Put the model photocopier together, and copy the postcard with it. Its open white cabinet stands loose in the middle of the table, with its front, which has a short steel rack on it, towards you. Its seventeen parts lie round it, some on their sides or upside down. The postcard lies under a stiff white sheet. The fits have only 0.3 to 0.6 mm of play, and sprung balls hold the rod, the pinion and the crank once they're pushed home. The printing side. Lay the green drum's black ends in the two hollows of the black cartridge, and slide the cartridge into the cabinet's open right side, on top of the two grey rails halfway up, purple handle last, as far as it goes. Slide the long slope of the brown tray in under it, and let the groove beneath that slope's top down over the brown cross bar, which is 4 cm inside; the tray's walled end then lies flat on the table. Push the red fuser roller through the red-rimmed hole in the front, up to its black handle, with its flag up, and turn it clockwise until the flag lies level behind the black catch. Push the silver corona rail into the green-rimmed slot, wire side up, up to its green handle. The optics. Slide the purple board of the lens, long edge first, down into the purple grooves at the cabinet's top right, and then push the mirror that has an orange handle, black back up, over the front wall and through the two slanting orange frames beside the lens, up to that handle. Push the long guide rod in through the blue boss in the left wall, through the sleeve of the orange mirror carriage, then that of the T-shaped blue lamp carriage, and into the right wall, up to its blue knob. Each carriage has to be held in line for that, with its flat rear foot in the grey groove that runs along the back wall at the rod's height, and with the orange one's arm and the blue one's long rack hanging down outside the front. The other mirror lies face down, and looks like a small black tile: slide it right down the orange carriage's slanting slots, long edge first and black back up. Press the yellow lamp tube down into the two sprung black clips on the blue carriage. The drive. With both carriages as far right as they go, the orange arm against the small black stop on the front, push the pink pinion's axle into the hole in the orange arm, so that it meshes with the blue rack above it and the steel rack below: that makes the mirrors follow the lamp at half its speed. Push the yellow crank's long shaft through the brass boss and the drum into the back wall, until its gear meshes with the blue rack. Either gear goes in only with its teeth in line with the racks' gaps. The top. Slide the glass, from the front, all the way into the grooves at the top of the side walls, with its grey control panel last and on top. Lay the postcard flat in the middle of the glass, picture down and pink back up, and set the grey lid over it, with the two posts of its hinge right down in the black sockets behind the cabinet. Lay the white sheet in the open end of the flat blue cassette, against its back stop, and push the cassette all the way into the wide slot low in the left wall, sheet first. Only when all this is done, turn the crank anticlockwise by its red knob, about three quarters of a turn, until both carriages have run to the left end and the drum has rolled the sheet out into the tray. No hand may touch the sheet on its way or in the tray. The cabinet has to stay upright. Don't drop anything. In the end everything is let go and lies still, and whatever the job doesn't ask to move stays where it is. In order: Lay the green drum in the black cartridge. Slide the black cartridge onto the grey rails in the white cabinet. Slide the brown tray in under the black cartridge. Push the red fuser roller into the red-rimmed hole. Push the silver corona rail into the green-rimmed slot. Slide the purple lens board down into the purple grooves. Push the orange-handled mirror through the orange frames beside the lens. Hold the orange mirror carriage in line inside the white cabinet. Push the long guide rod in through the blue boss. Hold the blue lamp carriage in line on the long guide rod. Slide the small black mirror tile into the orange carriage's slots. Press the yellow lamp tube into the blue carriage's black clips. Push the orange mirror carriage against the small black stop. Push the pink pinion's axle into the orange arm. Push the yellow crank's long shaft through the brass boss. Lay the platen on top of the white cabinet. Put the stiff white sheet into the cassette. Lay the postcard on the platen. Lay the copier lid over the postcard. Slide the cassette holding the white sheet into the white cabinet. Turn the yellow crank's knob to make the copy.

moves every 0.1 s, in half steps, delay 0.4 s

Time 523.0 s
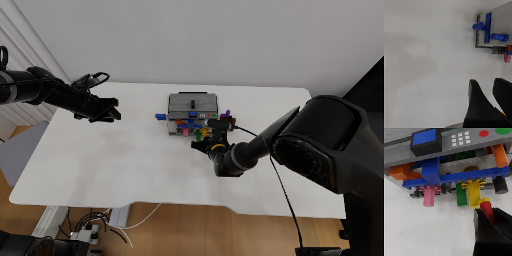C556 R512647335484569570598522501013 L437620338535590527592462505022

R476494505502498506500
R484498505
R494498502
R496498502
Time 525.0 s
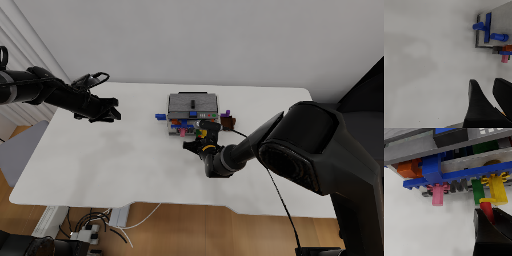C556 R505650336481568571597525501013 L437620338535590527592462505022

R506510502
R510510502
R512510501
R510510502
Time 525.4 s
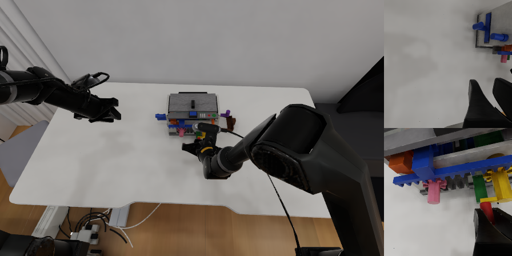C556 R505653336482568571597525501013 L437620338535590527592462505022

R508508500
R508508500
R508508500
R508508500
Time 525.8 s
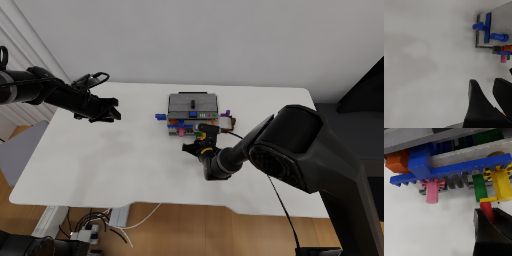C556 R505653336481568571597526501013 L437620338535590527592462505022

R508508500
R508508500
R508508500
R508508500
R508508500
R508508500
R508508500
R508508500
R504506500
R502502500500500498500
R502502500500500498518
R504502502500500498518
R508504500498500498510
R512512493496500496500
R512512493496500496500
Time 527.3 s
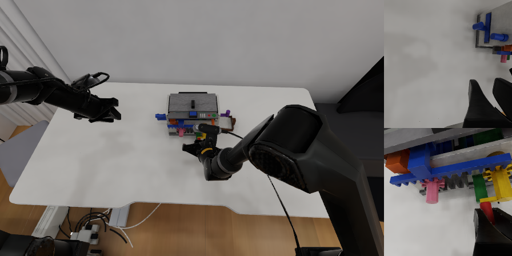C556 R504653336481567572596526501019 L437620338535590527592462505022

R512512491496500496500
R512510491496500496500
R510510492
R515482475496500496500
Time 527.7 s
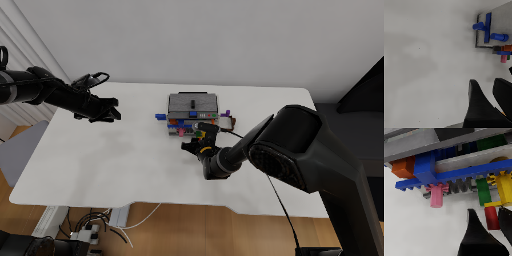C556 R504652337480566573596527502029 L437620338535590527592462505022

R520454459496500496500
R542442466488498497500
R557446479482498495500
R570456489478496495500
R580464496478496495500
R582468498478496495500
R580470498478496495500
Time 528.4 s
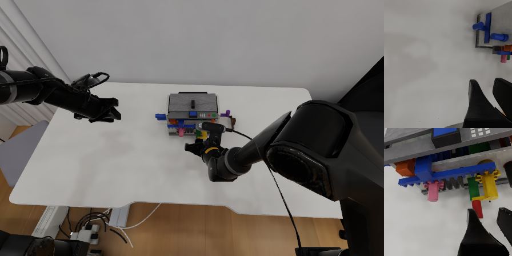C556 R509645332481570569597525501029 L437620338535590527592462505022

R554478495484496497500
R554478495484494497500
R564476497484494499500
R574470498482494499500
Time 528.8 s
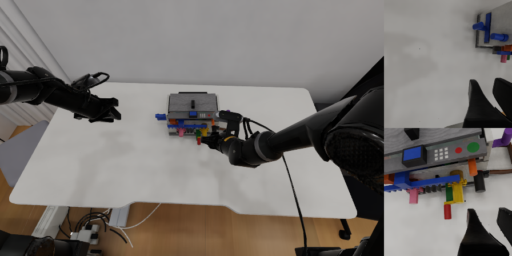C556 R523639333483578560597522499029 L437620338535590527592462505022

R554478497488496499500
R554478495488496499500
R562474497488496501500
R574468496486496503500
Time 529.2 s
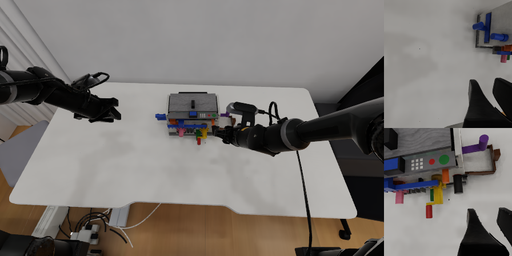C556 R533634334483583553598522498029 L437620338535590527592462505022

R552476498490494502500
R550472502492494504500
R556466507492496506500
R564460509494496506500
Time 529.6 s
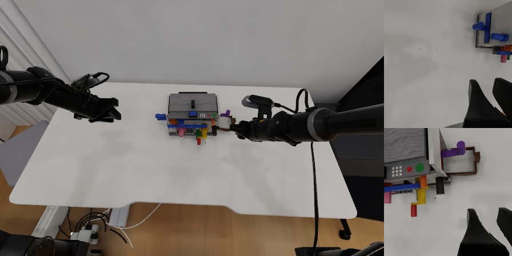C556 R544631334483586547598521498029 L437620338535590527592462505022

R548466508496496506500
R540470506496494504500
R534472504496494504500
R532472506498494502500
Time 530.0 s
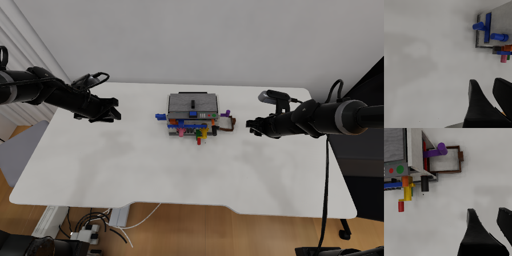C556 R555627334480588542597523498029 L437620338535590527592462505022

R528476505498494502500
R522478505
R516480505
R514480505
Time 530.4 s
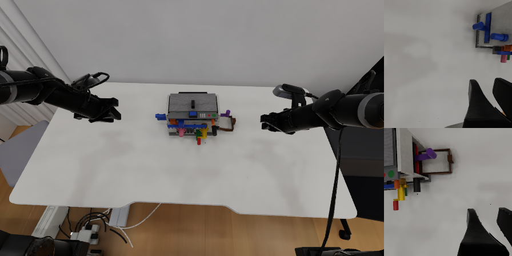C556 R562624334478589540597524499029 L437620338535590527592462505022

R514480505500496502500
R514480505
R514480505
R508484504
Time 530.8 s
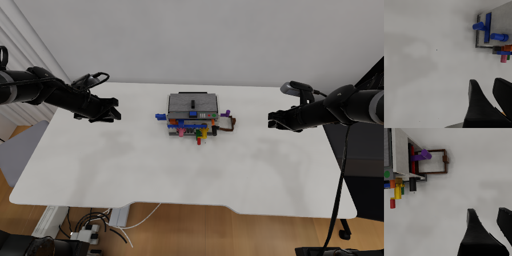C556 R565623335477590538597525500029 L437620338535590527592462505022

R502486502
R498488504
R498488504
R498488504
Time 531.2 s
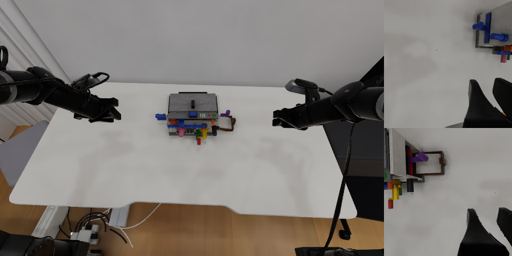C556 R568622335477590538597525501029 L437620338535590527592462505022

R498488504
R498490502
R498492502
R498496502
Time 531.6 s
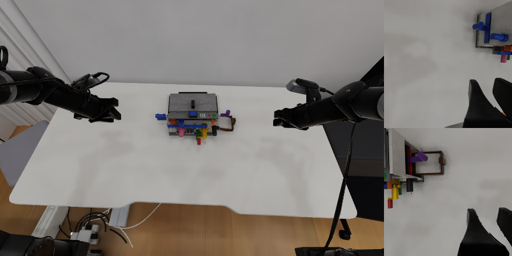C556 R568621335477590538597525501029 L437620338535590527592462505022

hold
hold
hold
hold
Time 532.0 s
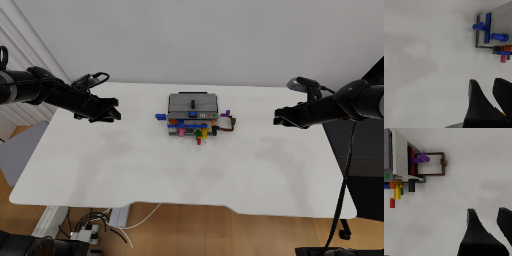C556 R568620336476589538597525502029 L437620338535590527592462505022

hold
hold
hold
hold
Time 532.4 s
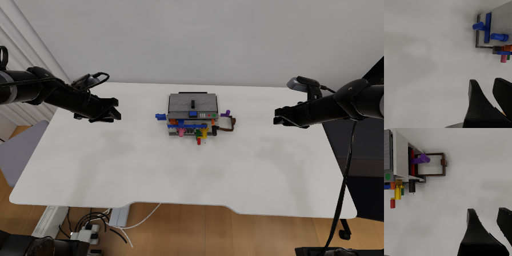C556 R568620336476589538597525502029 L437620338535590527592462505022

hold
hold
hold
hold
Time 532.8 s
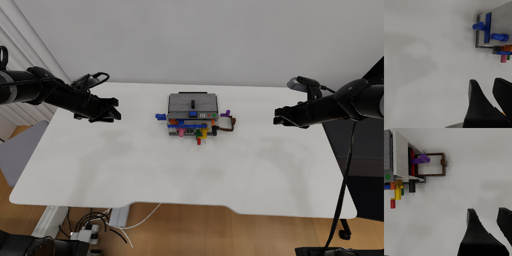C556 R568620336476589538597525502029 L437620338535590527592462505022

hold
hold
hold
hold
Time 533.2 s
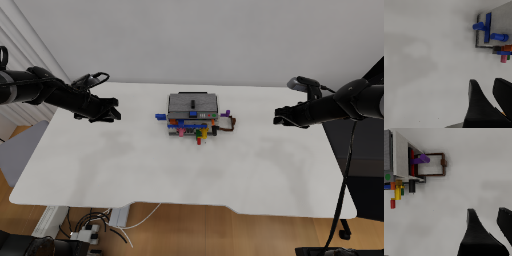C556 R568620336476589538597525502029 L437620338535590527592462505022

done
